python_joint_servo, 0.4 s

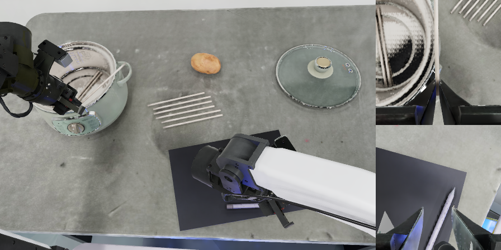R joints 60 100 74 -78 27 125, 202 -115 105, 26 -42 -87, -88 -48 -3, 31. L joints 9 89 81 -63 14 39, 350 319 177, 32 -20 -93, -52 -85 1, 3. Camera -3 6 720, 49 9 -87, 7 -100 -7
right.servo_j([1.047, 1.745, 1.298, -1.362, 0.476, 2.181])
right.gripper.move(0.031)
left.servo_j([0.154, 1.552, 1.414, -1.094, 0.244, 0.676])
left.gripper.move(0.003)

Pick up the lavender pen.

right.servo_j([1.055, 1.882, 1.440, -1.442, 0.351, 2.378])
right.gripper.move(0.030)
left.servo_j([0.274, 1.671, 1.563, -1.113, 0.224, 0.613])
left.gripper.move(0.000)
